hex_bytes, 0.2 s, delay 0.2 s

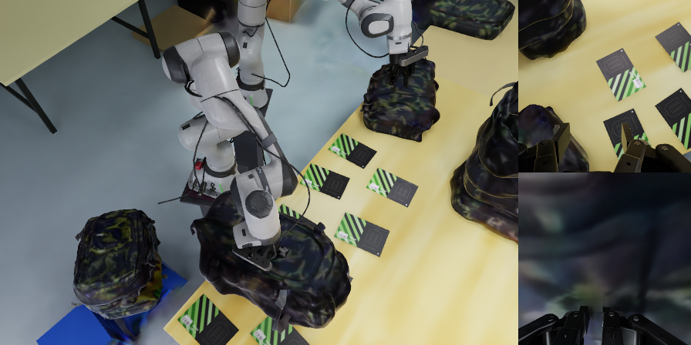R -9 1162 513, 6 100 7, -85 1 52, 16. L 522 1092 1184, 18 94 -31, -88 1 -48, 59. Camera 1517, -3 81 58, 100 4 0

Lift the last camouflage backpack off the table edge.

A4EA3286681580E8BDFF45FF5FB86785082C71F53C
